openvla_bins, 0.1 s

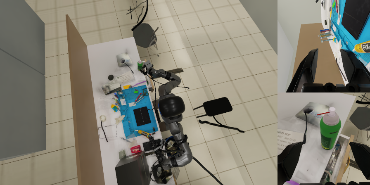R 46 -232 1114, -57 -46 68, 76 -60 23, 81. L 84 333 916, -47 -76 45, 6 49 87, 39. Camera 1121, 0 -31 -95

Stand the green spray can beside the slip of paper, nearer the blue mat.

128 128 128 128 128 128 255 128 128 128 128 128 128 123
